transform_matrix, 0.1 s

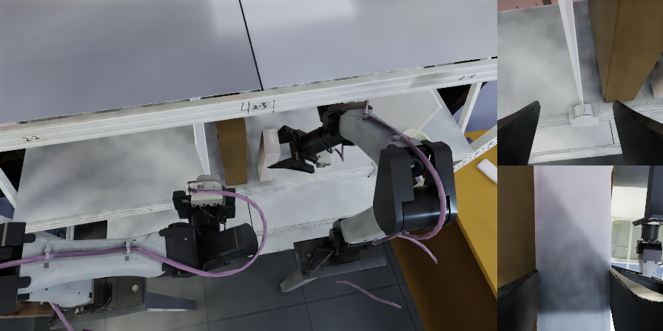R 253 -171 131, 10 71 -70, -100 6 -8, 62. L 171 8 169, 98 -7 -20, -9 -99 -8, 74. Camera -98 -46 808, 44 -8 -90, -18 -98 0
right matrix: 0.011 -0.995 0.097 0.253 -0.706 0.061 0.705 -0.171 -0.708 -0.076 -0.702 0.131; gripper: 0.062
left matrix: 0.189 -0.087 0.978 0.171 -0.093 -0.993 -0.071 0.008 0.978 -0.077 -0.196 0.169; gripper: 0.074

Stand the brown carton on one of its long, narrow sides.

right matrix: 0.019 -0.996 0.091 0.263 -0.694 0.052 0.718 -0.156 -0.720 -0.077 -0.690 0.133; gripper: 0.022
left matrix: 0.281 -0.081 0.956 0.164 -0.006 -0.997 -0.083 0.039 0.960 0.017 -0.280 0.154; gripper: 0.073
